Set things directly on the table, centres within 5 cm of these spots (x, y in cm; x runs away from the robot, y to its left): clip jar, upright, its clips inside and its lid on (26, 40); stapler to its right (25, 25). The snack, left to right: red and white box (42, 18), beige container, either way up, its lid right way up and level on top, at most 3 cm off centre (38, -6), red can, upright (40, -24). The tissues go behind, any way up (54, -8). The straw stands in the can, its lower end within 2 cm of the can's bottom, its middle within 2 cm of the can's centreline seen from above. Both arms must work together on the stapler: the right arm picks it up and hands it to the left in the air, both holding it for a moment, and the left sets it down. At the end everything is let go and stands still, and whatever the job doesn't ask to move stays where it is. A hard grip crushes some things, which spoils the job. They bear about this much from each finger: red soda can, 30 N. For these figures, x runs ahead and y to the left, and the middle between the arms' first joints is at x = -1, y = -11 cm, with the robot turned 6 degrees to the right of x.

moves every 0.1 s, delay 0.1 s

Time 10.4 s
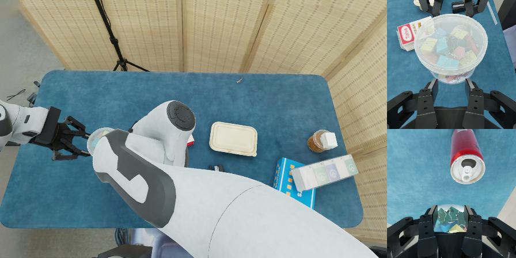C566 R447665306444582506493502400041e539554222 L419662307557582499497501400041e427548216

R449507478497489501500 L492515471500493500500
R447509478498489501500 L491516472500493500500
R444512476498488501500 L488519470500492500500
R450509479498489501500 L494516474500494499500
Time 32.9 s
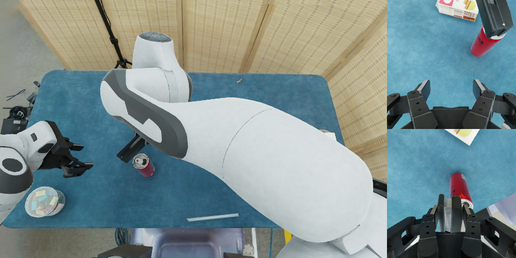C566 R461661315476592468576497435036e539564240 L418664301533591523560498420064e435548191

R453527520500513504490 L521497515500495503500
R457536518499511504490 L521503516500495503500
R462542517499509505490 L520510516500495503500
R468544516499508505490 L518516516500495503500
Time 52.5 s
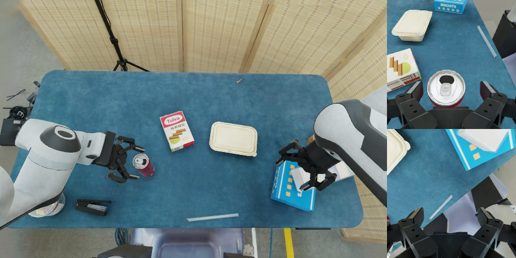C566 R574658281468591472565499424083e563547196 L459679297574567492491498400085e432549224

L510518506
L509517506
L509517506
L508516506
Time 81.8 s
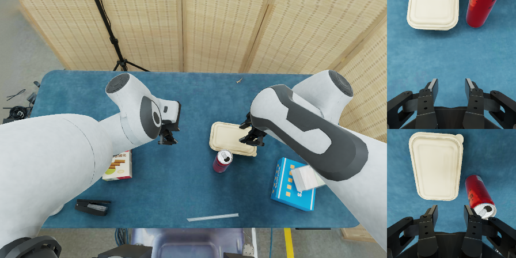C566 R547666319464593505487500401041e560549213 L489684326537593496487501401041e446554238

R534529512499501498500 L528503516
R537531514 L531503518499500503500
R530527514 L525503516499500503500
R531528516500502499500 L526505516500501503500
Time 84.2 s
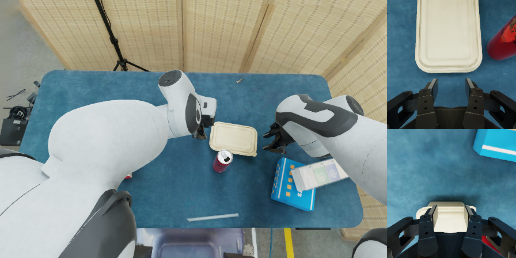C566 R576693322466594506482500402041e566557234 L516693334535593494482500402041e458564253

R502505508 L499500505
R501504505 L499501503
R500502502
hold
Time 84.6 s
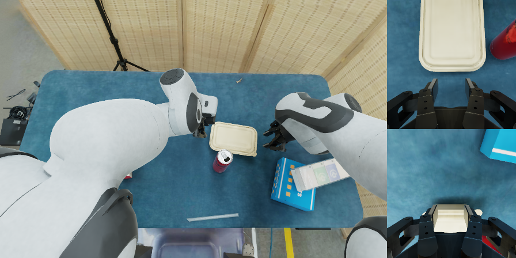C566 R577694324467594506482500402041e567559236 L516693335533594494483500401041e458565253

R498498499
R498497499
R499497498
R499497498
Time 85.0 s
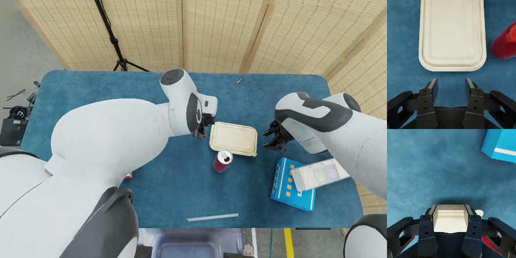C566 R577695325466594506482500402041e567559237 L516693336533594494483500401041e458565253

R500497498
R500497498
R500497498
R499498498
R499499498
R499500497
R499500497
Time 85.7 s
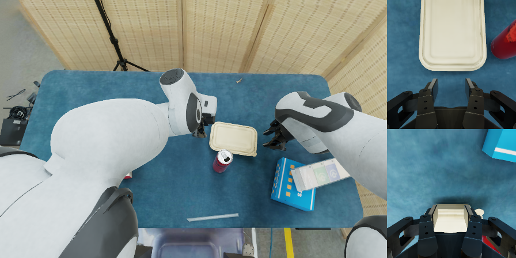C566 R577694325466594506482500402041e567559236 L516693336533594494483500401041e458565253

R499500497
R499500497
hold
hold
hold
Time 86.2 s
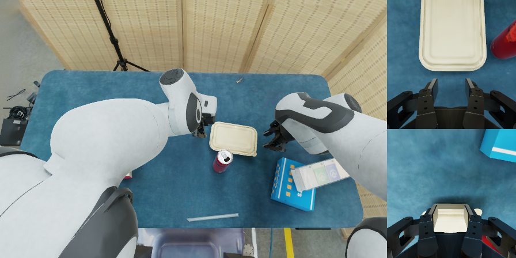C566 R576694324466594506482500402041e567559236 L516693336533594494483500401041e458565253

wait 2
R500512501 L500511499
R500524501 L500523499
R501535502 L500534499
R502544503 L500543499
R503542503 L500541500
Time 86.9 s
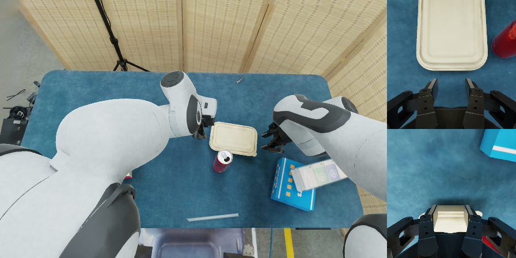C566 R576698323466594507481500402041e567560238 L516697335533594494483500402041e458567255

R503537505 L502535501
R499525508 L508522502
R494514511 L514511503
R489507513 L519504503501499497500
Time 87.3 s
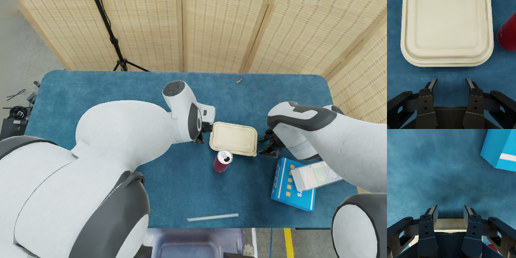C566 R575707322466594505481499402041e567563243 L516707334531595493482499402041e460570259

R486504514 L522501502501499497500
R485504513 L522502501
R485504512 L521503500
R488504511 L518505500500497499500
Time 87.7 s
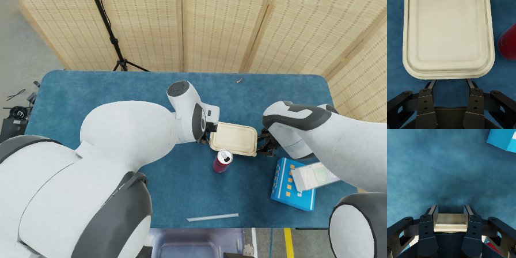C566 R572707323466594506483500401041e567563243 L520706334533594494480500402041e461571259

R487504509 L518506499500497499500
R487503509 L517504499
R486502508 L517502499
R486492508 L516492498
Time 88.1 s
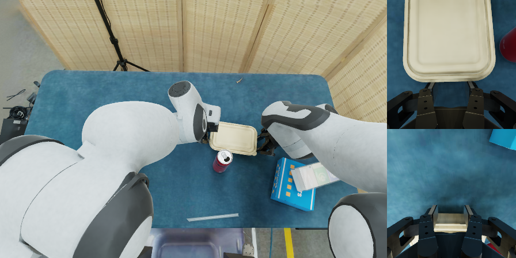C566 R572707324467594507483501401041e567563243 L520706334533594495481501402041e461571259

R486482508 L516482498
R486469507 L516470497
R486460506 L515460495
R485466502497499501500 L514466492
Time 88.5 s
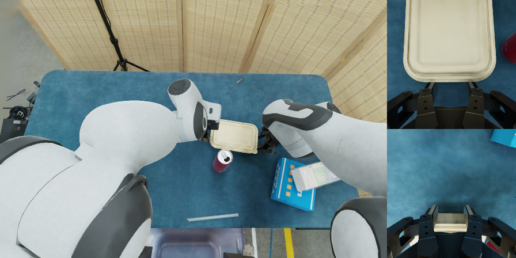C566 R572703326467594508482503402041e566562241 L521702336533594496482502402041e461570258

R484477499496499501500 L514476489
R484489497496499501500 L513488487497500500500
R484498495496499501500 L513496485497500500500
R483501495495499501500 L513500485497500500500
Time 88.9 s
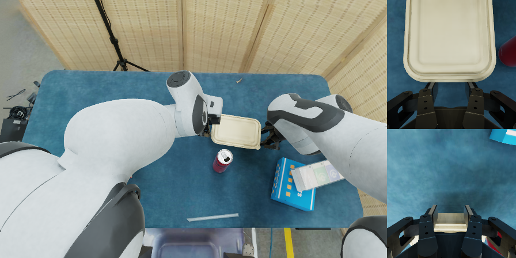C566 R572696327467594510482504402041e566559237 L521695337534594497482503402041e459567255

R483501496495499501500 L513499486497499500500
R484500498496499501500 L513498487497499500500
R484499498496499501500 L513498488
R484499498496499501500 L513498488
R484482498496499501500 L513481488
R484465498496499501500 L513464488
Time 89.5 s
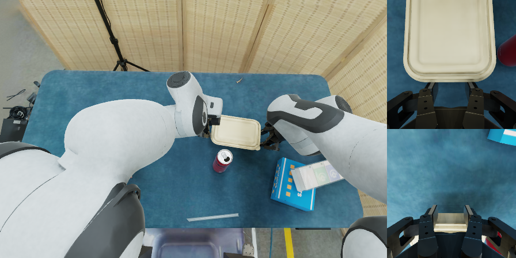C566 R572696326467594509482503402041e566559236 L521695337534594497482503402041e459567255

R480444500496500501500 L509442490
R475428501497500501500 L504425493498501500500
R459425503497502501500 L489422497498503500500
R445428503497504501500 L476426500498504500500
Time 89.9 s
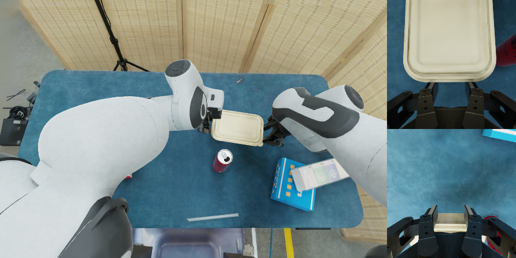C566 R571683327467594509481503402041e565555229 L520682338533594496482502402041e456562250

R437447500496505501500 L468446498497505499500
R435464497496505501500 L466464495497505499500
R437478493496505500500 L468477492497507499500
R452489492495504500500 L482488489497506499500
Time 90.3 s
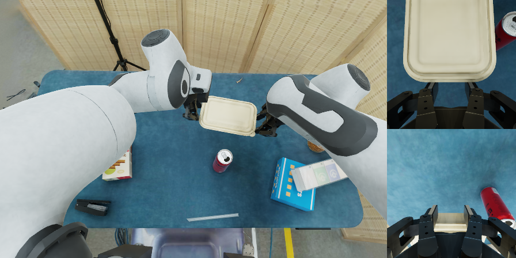C566 R557666329466593511477503403041e562550218 L507665341532595495479502402041e450556243

R454492487496505499500 L484491484497506498500
R453493484497505499500 L484491480498506498500
R448492480498506499500 L479489477498507498500
R455492483498504499500 L485489478498505498500
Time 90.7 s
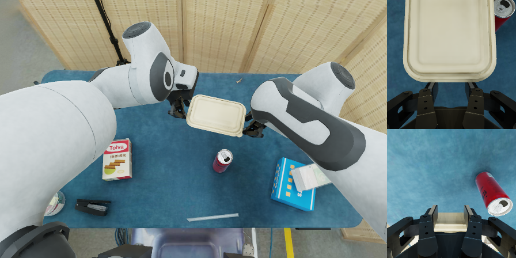C566 R546663326466593510473501404041e560549214 L496663341531595493474501403041e447555241

R454493479499504499500 L484490473499505498500
R455495475499505499500 L484492469499505498500
R452497470499505499500 L481494464499506498500
R458498475499504499500 L488495467498505497500
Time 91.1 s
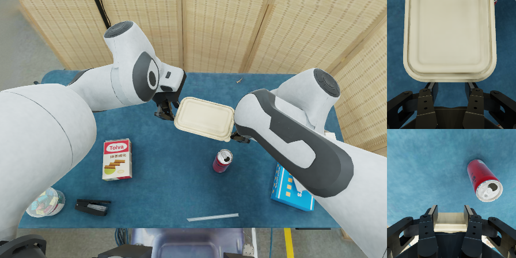C566 R536662321467594511469500405041e559548209 L487662338531595492470501405041e444553237

R458500472499504499500 L488497464498505497500
R459502470499504500500 L488500462498505497500
R456504466500505500500 L486502458498505497500
R462503472500504500500 L491501463498504498500
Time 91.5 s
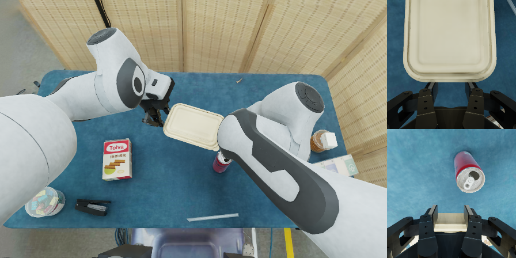C566 R527663313468594511466500406041e557547202 L479662331530595490466501406041e441551232

R462506471500504501500 L491504461499504498500
R462508470500504501500 L491508460499504498500
R460512467500505501500 L489512457499505497500
R465509474500504501500 L494511464500504497500
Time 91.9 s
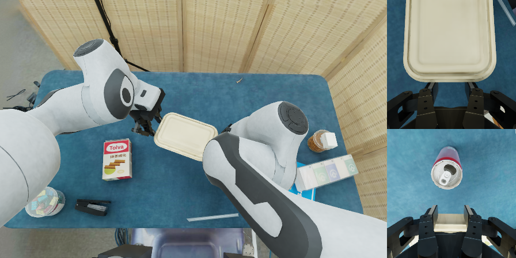C566 R520666304469594512463500407041e557547197 L472664324530595488464500407041e439549227

R466513475501504501500 L495517464500504497500
R467517476501503502500 L496521465501503497500
R466522474501504502500 L495527463500503497500
R471518480501503502500 L499522468500503497500
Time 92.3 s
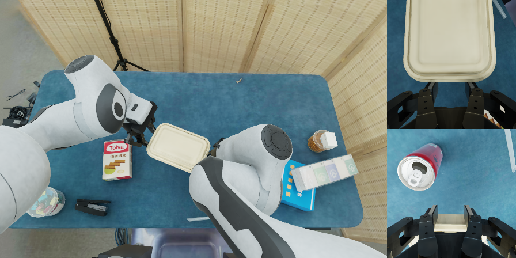C566 R513672295469594513460500408041e556547195 L466670316529595487461499408041e437548224

R473524484 L501528471500502497500
R476530489 L503532475500502496500
R476538490500501501500 L504539476500501496500
R479533495 L505534480500501496500
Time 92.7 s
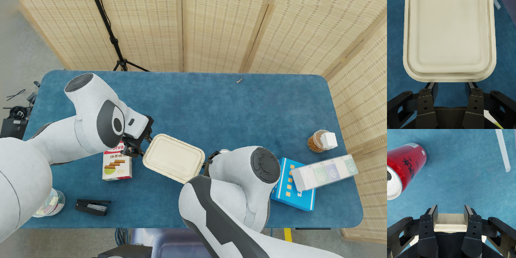C566 R509679288469594515458500409041e555547196 L462678310528595487459500409041e437548223

R480537499 L507539483499501496500
R482541503 L508543487499500497500
R482544506 L508547489499500497500
R483539508 L509542491
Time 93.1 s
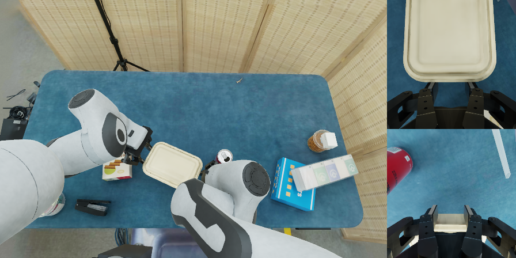C566 R508689284469594515457500410041e551548205 L461688307529595487458500409041e438550228

R483537511 L509539494
R484533513 L509534496
R484530514 L510530497
R484526515 L510526498
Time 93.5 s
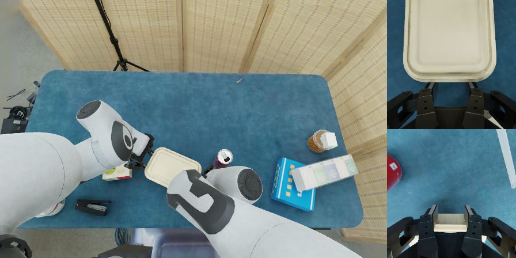C566 R507699282469594514457499410041e546551215 L461698305529595486458500409041e440552236

R484522515 L510523498
R484518515 L510520499
R484516515 L510517499
R484514515 L510516499
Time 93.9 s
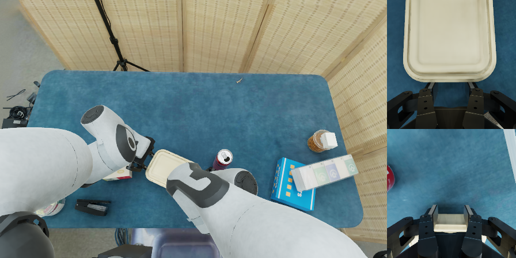C566 R507705282470594514457499410041e543553222 L461704305529595486458500409041e441554241

R484513515 L511515499
R484513515 L511515498
R484511515 L510513498
R484508515 L510511498
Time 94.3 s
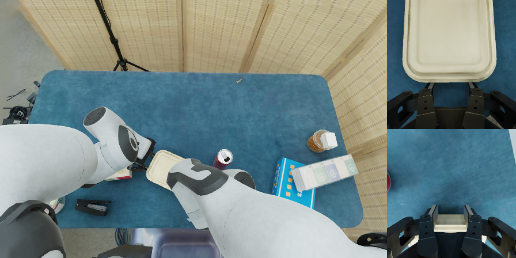C566 R507708282470594514457500410041e541555225 L461706305529595486458500409041e442555243

R485506514 L509508498
R485505514 L509507498
R486504513 L509506498
R486504513 L509506498
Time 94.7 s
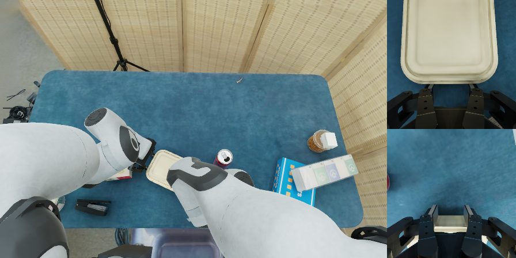C566 R507709283470594514457500410041e541556227 L461707305529595486458500409041e442556244

R486504512 L508506497
R486503511 L508505497
R486502511 L508505496
R486501511 L507504497
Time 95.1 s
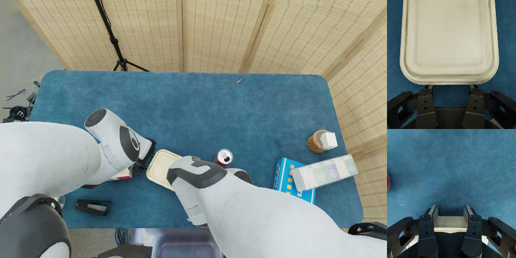C566 R507709283470595514458500409041e541556227 L462708306530594487458501409041e443556245

R486501511 L507503497
R486501511 L507503497
R493501507 L500503500
R500501504 L493503503
R509501500 L484503507
R519501495 L474502512
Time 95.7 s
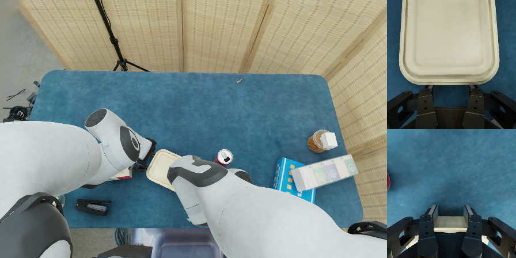C566 R507709283470594514458500409041e541556228 L461709306530594487458501409041e443557245

R517498495 L475497511
R512493495 L480493509
R505485497 L486479505
R500478498 L491466502
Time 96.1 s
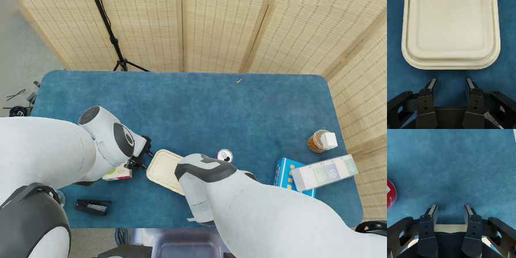C566 R512710283471595514457501410041e542556227 L457708308531594487458501409041e441557246

R499475498 L486455498
R499473496 L480447494
R499477494 L477450491
R500477493 L468457484
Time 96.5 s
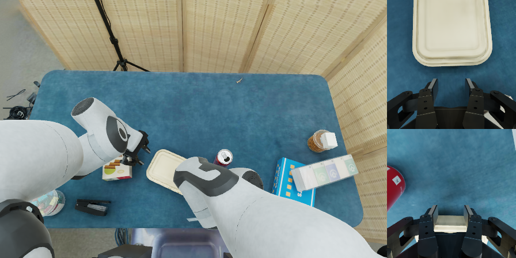C566 R512704284470594516458502409041e544553222 L455699310532594486456501410041e439554240

R500476492 L460465478
R500477493498501502500 L459472475
R501473492498501501500 L468480479
R501469491497501501500 L481486483
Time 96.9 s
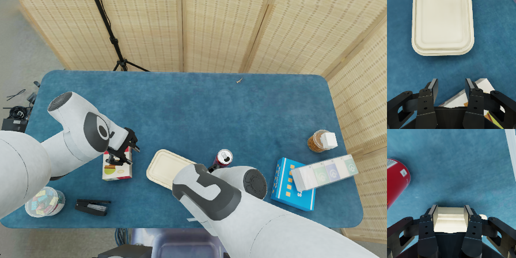C566 R511699284470594516459502409041e547551215 L446691307532594486457502410041e436550232

R502466489496500498500 L490491487
R503464486495499497500 L495494489
R504469483495499494500 L495495490
R505476481494498492500 L494495491
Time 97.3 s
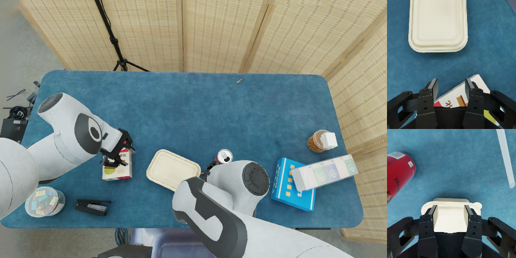C566 R510690284472595514461501408041e550548205 L444689306532594487457502410041e434550228

R505486480494498491500 L495495493
R505493480494498490500 L496495495
R505501479493496486500 L498497497
R505506477493495483500 L500498499
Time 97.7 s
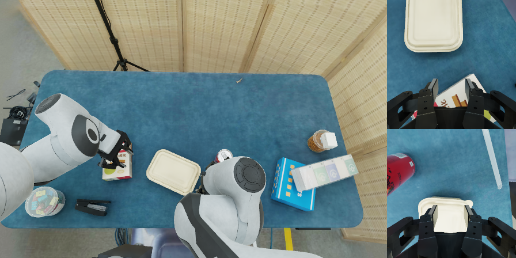C566 R510685280479597509465501406041e552547197 L443688304531594486457501409041e434549227

R504510476492494480500
R503511476492493478500
R502511477493492476500 L501502501
R501511479493492475500 L500502501
